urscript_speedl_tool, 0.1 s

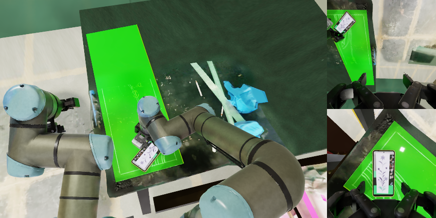R -37 1090 482, 0 100 1, -81 -1 58, 88. L -323 756 452, -15 87 47, -96 -1 -27, 87. Camera 1180, 1 86 52, 100 -1 0

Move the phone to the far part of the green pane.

speedl(in_tool([0.019, 0.009, 0.119, 0.03, -0.01, -0.01]), a=5) # right
rq_move(0) # right
speedl(in_tool([0.000, 0.000, 0.000, 0.00, 0.00, 0.00]), a=5) # left
rq_move(1) # left
